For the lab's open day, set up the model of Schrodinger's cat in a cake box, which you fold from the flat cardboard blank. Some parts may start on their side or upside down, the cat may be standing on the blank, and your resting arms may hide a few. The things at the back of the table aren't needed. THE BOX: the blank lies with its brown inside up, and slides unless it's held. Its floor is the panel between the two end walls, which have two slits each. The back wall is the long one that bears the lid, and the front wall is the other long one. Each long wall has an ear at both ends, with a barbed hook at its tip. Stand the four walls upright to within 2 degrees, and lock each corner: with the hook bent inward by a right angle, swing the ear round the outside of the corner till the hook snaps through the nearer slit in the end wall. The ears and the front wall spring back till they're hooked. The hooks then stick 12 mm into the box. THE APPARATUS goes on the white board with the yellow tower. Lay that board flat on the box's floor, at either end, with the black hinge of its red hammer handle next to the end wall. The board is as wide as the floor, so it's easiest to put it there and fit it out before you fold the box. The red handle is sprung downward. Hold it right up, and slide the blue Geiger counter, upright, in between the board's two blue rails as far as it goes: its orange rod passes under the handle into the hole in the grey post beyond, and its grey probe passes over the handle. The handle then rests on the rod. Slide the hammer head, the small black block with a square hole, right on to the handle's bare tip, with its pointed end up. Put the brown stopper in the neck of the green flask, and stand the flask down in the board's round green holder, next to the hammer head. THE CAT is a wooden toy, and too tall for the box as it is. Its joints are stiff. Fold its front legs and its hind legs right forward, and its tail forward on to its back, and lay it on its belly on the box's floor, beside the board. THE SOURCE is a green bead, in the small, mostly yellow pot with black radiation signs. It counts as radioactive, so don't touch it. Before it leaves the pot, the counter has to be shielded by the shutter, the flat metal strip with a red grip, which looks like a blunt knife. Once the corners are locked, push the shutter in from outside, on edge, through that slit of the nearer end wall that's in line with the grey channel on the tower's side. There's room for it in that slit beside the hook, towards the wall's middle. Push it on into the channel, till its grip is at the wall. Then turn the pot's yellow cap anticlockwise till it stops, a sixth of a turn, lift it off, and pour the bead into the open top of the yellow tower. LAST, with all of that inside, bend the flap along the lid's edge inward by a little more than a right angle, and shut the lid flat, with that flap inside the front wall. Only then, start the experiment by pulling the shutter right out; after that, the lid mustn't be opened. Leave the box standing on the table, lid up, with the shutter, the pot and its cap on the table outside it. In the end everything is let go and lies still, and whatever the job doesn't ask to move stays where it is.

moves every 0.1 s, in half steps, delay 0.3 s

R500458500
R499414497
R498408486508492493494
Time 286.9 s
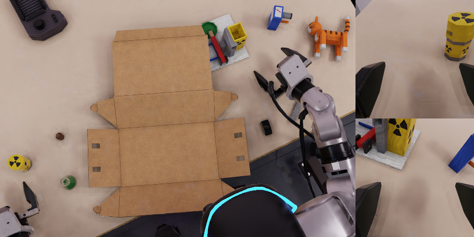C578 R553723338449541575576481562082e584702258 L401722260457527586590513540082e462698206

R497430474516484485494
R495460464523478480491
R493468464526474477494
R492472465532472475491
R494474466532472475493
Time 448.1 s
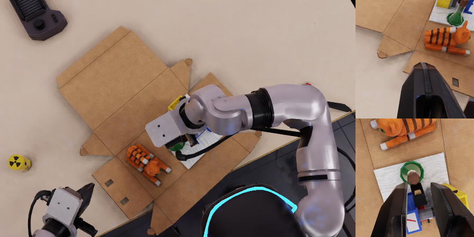C578 R497708289469594485451498587026e553664294 L455705262540557572588500452000e459679190

R523486513482524511500 L508560460482524509500
R517490510484520510500 L506548468486518507500
R515490509485522513500 L504524482492510503500
R522492515482528516500 L503506495
R528494520478534518500 L504504497
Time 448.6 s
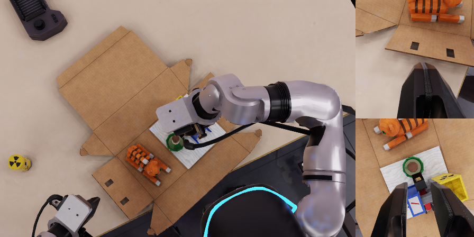C578 R501702292461590481463503593026e559663293 L456716255545568558579500439000e459679189

R526492521480534519500 L503502499
R526494521480534519500
R526494521480534519500
R526494521477534520500
R527496523477534520500e548514478
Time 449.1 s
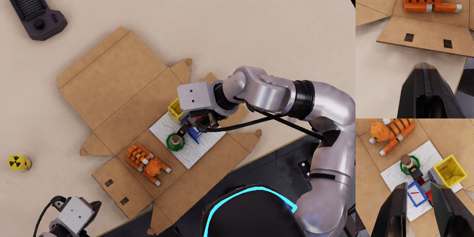C578 R506702296447582480485513598026e568668292 L456718254546570555578499437000e459679189

R526498525479534521500e547512475
R525500523478534523500
R522502519478534523500
R524500524479534521500
R524502524481534522500
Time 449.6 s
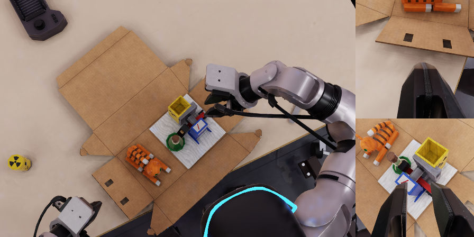C578 R513703302431571485509528595026e578673287 L456718253546570555578499437000e459679189

R528506526481536522500
R528508526481536522500
R524506529481536522500
R527508528481536522500
R525512527478536523500
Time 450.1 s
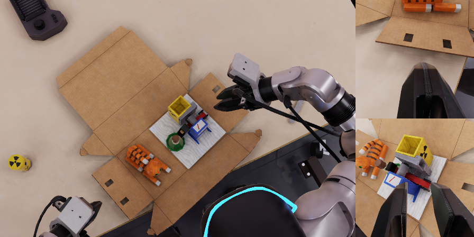C578 R519706307419559496529546584026e586678280 L456718254546570555577499437000e459679189

R524516524478534523500
R524518524478534523500
R525522523479534521500
R523520522482530520500
R517516517485524517500
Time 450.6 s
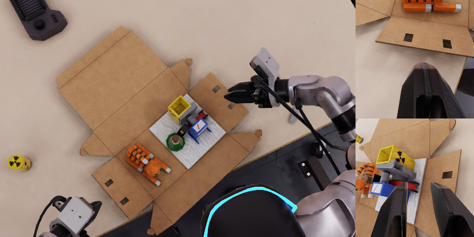C578 R526711313413548511542562566026e590683274 L456718254546570555577499437000e459679189

R515514511487518514500
R510514507490514511500
R509514504491512509500
R506512501491510509500
R506512501489510508500
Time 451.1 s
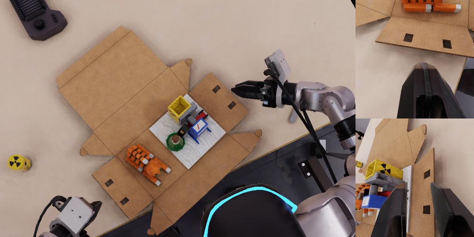C578 R530715318412540524547573550026e590688270 L456718254546570555577499437000e459679189

R506512501489510508500
R506512501492508507500
R505510498495506506500
R503506495
R499504493
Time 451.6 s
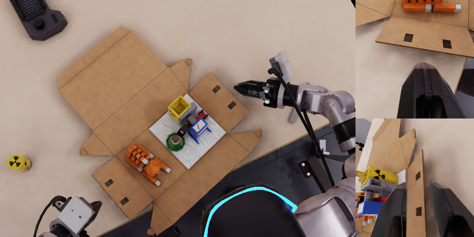C578 R532718320412537530547577543026e590690269 L456718254546570555577499437000e459679189

R499502493
R499502493
R499502493
R496500494
R496498494
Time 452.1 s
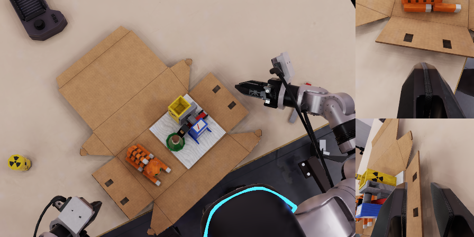C578 R533719320412536531547578541026e590690268 L456718254546570555577499437000e459679189

R497500496
hold
hold
hold
R490508489 L507514503
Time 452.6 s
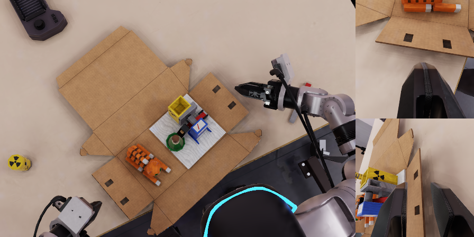C578 R533719320412536531546579541026e590691268 L456718254546570555577499437000e459679189

R483514479 L514524507
R485512480 L513522506
R486508482 L512522503
R486510482502500496500 L511522505
R485512480 L511522505
R488508483 L510518502
R489502486501500498490 L506512501
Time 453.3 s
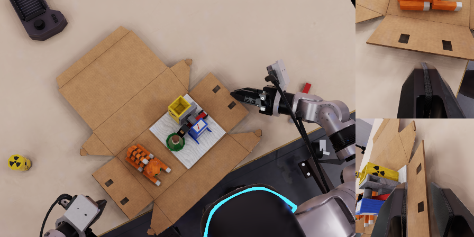C578 R530721316412535531546579540026e590692265 L459722254547569555577498436000e459681190

R487496485500498500490 L504506502
R485490484499498502494 L504504502
R485486489
R489488490e494512493
R489490490e494512495
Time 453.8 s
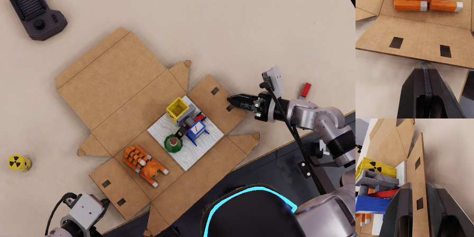C578 R528722314413537532548578540017e590694263 L460724255547570555577498436000e459682190

R494496493
R496500494
R496500494500496500483
R496500494500496500483
R496498494500496500495
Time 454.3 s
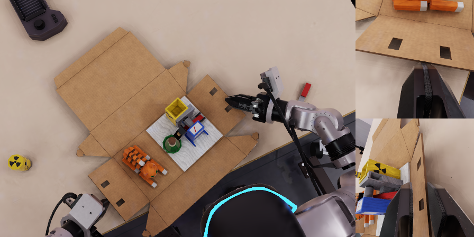C578 R527721313413536533548578540017e590695262 L460725255546570555577498437000e459682190

R498502495
R498502495
R498502495
R497502496
R497502496
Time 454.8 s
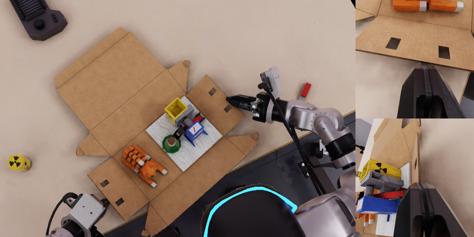C578 R527720313413536532547578541003e590695262 L460725255546570555577499437000e459682190

hold
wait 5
R496496494510500489498 L509488509
R492490489519500478498 L518478517
R491488487528500469498 L523468522
R490488489529500465498 L523462522
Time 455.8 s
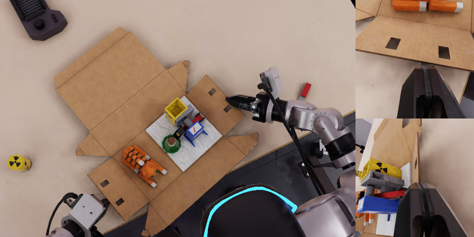C578 R526720313413536532548577542003e590695262 L460725255546570555577499437000e459682190

R490490489529500465498 L522462524
R493492488529502463498 L523462526
R493496488529502463498 L523470526
R493498488529502463498 L524474524
R493500488529502463498 L524482524
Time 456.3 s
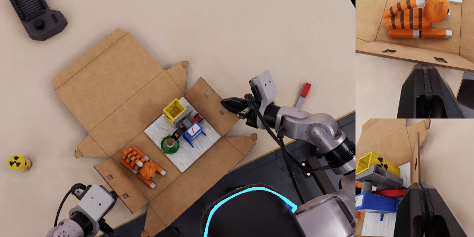C578 R523716310421546540561556555003e590695262 L466718260547569554577498436000e458680192

R493502488529502463498 L525486523
R493506488529502463498 L523494522
R493508486529504463498 L523498522
R493512486529504463498 L519504516
R493514486527504462498 L515506511
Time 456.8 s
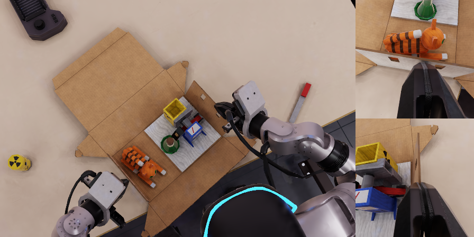C578 R519713307434554551571526565003e587696265 L472713266547569555577499436000e455680196

R493516486527504462498 L508506506
R495518487527504462498 L502504501
R502518490517504473498 L498504499
R508518497506504483498
R516518503492504498498 L481496484
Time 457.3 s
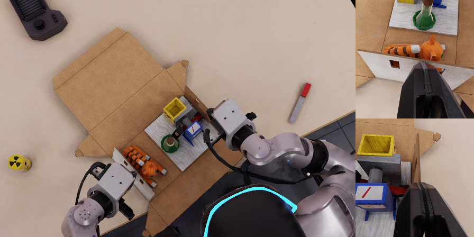C578 R515712304447555564574492567003e580698270 L475713269546569555577500436000e454680200

R521516507485504508497 L465490471
R520514509484504510498 L459486474
R521514507487504505498 L461482484504496506500
R522516504490504502498 L462484487504496506500
R525516503491506500498 L465488486502496505500
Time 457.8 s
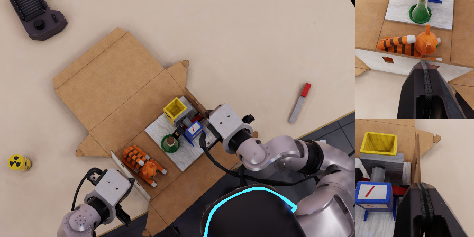C578 R515712303448555566574490567003e578699271 L474713265548569554577496436000e454679197

R525516503492506498498 L468490487502498505500
R522516504495504497498 L474492490
R521516503495504496498 L476494491
R523514502496506494498 L480498495
R529516500497506492498 L484500497
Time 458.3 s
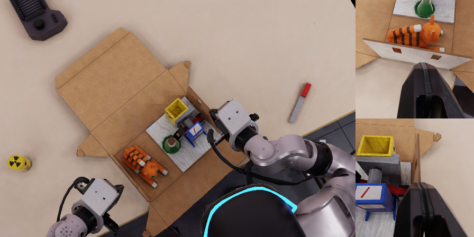C578 R517712304445555563575499567003e582698269 L469710262548568555577498436000e456677193

R531516499497506492498 L487502499
R525514503499506493498 L489502499
R520514505499506493498 L489504499
R517514506499504493498 L489504499
R516516503499504493498 L492502498
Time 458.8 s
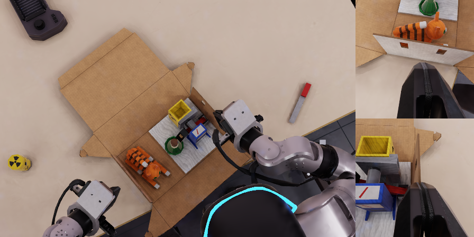C578 R519712303445555562575501566003e585697267 L467709261547568556577499436000e456677192

R515516505499504493514 L496502498
R515514505499504493514
R513510506498506495510
R506500507
R504498506
